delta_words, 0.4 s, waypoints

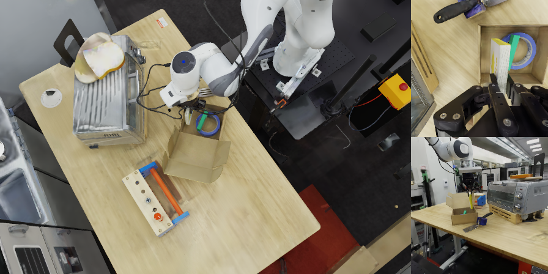R -66 1234 509, 0 100 -1, 98 0 -22, 14. Camera 1414, 0 95 31, 100 0 0

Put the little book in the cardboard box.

R left 3 down 43 away 1 ccw 1 close 14
